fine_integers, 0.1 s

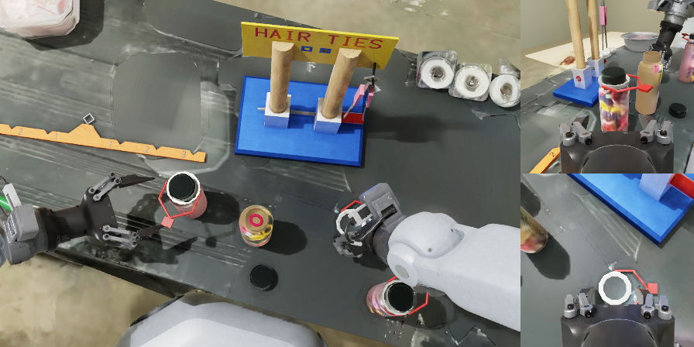R 361 -141 16, 20 24 -95, 76 -65 0, 67. L 302 188 102, 52 -74 -42, -82 -57 0, 80. Camera 165 -23 1134, 21 6 -98, 26 -97 0
36080,-14069,1592,-27005,-12536,-4324,6722,30189,18771,10224,20338,-10692,13001,7981

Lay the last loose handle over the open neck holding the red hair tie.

36297,-14004,1187,-27018,-12483,-4345,6614,30178,18776,10218,20342,-10691,12993,8058
